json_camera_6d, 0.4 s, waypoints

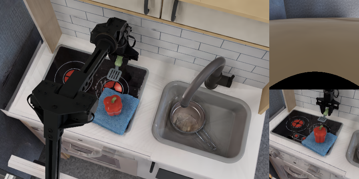R -39 -82 897, 0 38 93, 95 29 -11, 22. Camera 919, 0 -38 -92
{"arm": {"position": [-0.039, -0.082, 0.897], "rotation": [0.309, -0.880, 0.361, 0.951, 0.287, -0.115], "gripper": 0.022}}

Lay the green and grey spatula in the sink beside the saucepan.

{"arm": {"position": [0.035, 0.002, 0.802], "rotation": [0.259, -0.907, 0.333, 0.966, 0.243, -0.092], "gripper": 0.007}}
